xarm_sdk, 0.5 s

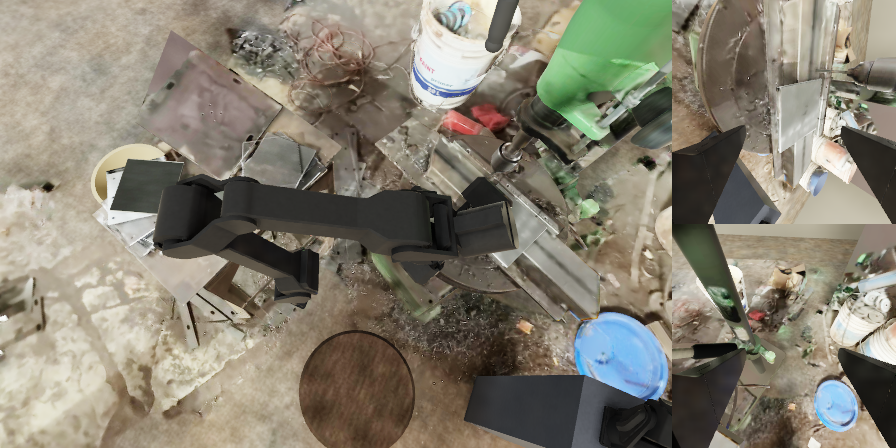R 351 -307 272, 76 2 -65, 1 -100 -2, 86. L 179 70 148, 58 -33 -75, 66 -35 66, 86. Camera -117 167 738, 34 16 -93, 41 -91 -1
right.set_servo_cartesian([351.0, -306.6, 272.1, -178.2, -49.2, -1.0])
right.set_gripper_position(850)
left.set_servo_cartesian([179.5, 69.5, 147.7, 138.5, 0.8, 61.5])
left.set_gripper_position(850)

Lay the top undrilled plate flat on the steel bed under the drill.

right.set_servo_cartesian([350.9, -306.5, 272.1, -178.2, -49.3, -1.0])
left.set_servo_cartesian([177.6, 73.3, 154.8, 138.3, 0.8, 61.6])
